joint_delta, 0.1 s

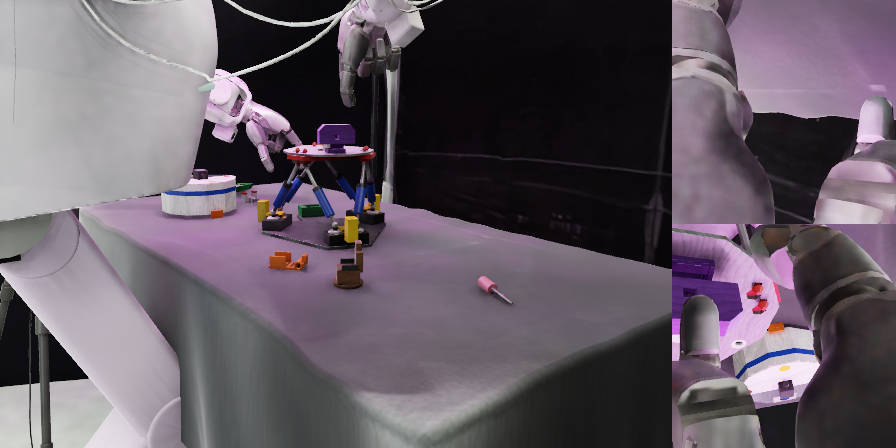R joints 105 -64 -8 115 -104 27 18, 384 -119 252, -4 6 -100, -72 -70 -2, 28, tips -50 -78 196, -47 -113 195, -27 -78 95, -8 -80 90, 11 -87 79. L joints 50 -64 31 89 -98 13 -4, 493 277 95, 2 -34 -94, 99 15 -4, 73, tips -61 53 196, -61 140 197, -30 81 94, -8 84 90, 10 90 79. Camera -225 -891 267, 58 78 -22, 80 -60 0

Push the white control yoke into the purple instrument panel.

R500500500500500500500503t500500500i500500500 L399462557427447446553503t500500500i500500500
